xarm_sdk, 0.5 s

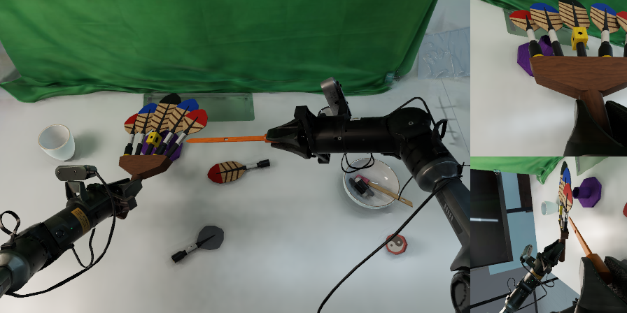R 397 -73 245, 27 85 -46, -10 -45 -89, 16. L 365 211 121, 72 -49 -48, -27 -85 46, 22. Camera 12 15 824, 51 -2 -86, -1 -100 2
right.set_servo_cartesian([396.6, -72.8, 245.2, -117.2, -2.0, -16.5])
right.set_gripper_position(135)
left.set_servo_cartesian([365.1, 210.5, 120.7, 136.5, -48.3, 17.7])
left.set_gripper_position(188)

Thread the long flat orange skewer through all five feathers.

right.set_gripper_position(0)
left.set_servo_cartesian([364.7, 209.5, 120.5, 136.8, -48.0, 17.5])
left.set_gripper_position(0)
